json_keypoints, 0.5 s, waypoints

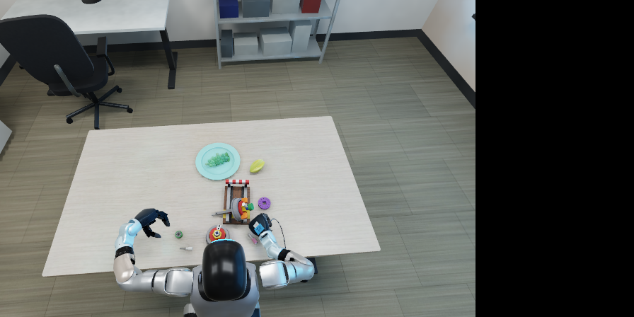R 271 -174 12, 9 -14 -99, 74 67 -3, 25, tips -54 66 112, -51 98 120, -62 49 36. L 240 262 147, -34 -47 -81, 82 -57 -2, 42, tips 4 56 125, 4 107 131, 42 42 54. Camera -154 -32 1215, 56 -3 -83, -7 -100 -1
{"right": {"points": [261.1, -157.3, 130.5, 254.8, -189.1, 12.8, 287.9, -158.8, 11.5], "thumb": [-54.4, 65.9, 112.3], "index": [-50.8, 97.6, 119.5], "middle": [-62.0, 48.8, 35.9]}, "left": {"points": [281.0, 318.0, 244.9, 265.7, 244.0, 146.7, 214.8, 279.1, 147.7], "thumb": [3.7, 55.6, 124.6], "index": [3.9, 106.6, 131.4], "middle": [41.8, 41.8, 54.1]}}

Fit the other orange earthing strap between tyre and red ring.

{"right": {"points": [237.4, -180.4, 203.8, 238.1, -161.0, 84.4, 257.6, -138.7, 92.1], "thumb": [-54.4, 65.8, 112.3], "index": [-50.8, 97.8, 119.6]}, "left": {"points": [281.0, 318.0, 244.9, 268.2, 242.4, 146.6, 212.3, 280.8, 147.7], "thumb": [3.5, 56.3, 124.5], "index": [3.8, 105.9, 131.3]}}
